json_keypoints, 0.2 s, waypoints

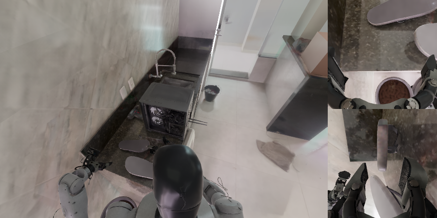R 492 148 78, 52 83 -19, 2 -24 -97, 51. L 361 446 201, 78 -29 -55, -38 -92 -5, 121. Camera -79 19 1103, 70 0 -71, -4 -100 -4
{"right": {"points": [429.6, 48.3, 100.9, 491.7, 156.3, 112.3, 493.2, 139.3, 43.1]}, "left": {"points": [267.1, 481.1, 267.2, 333.7, 381.2, 197.0, 387.6, 510.8, 204.4]}}

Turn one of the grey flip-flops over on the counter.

{"right": {"points": [446.1, 75.3, 95.4, 508.1, 183.5, 108.0, 509.2, 166.9, 37.7]}}
